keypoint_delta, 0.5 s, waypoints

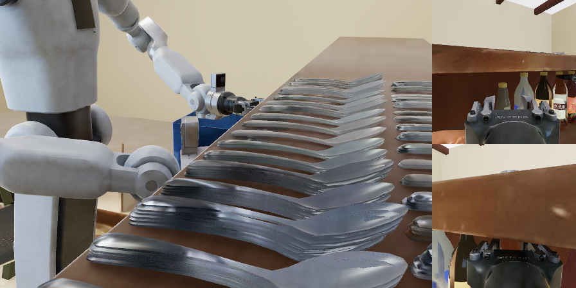R 183 248 691, 100 -7 7, 7 1 -100, 35. L 153 264 1117, 65 -7 -76, -76 0 -65, 51. Camera 494, 0 31 95, 100 0 0

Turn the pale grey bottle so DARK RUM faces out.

R501503475481499553506498522 L500500500497500497504500503
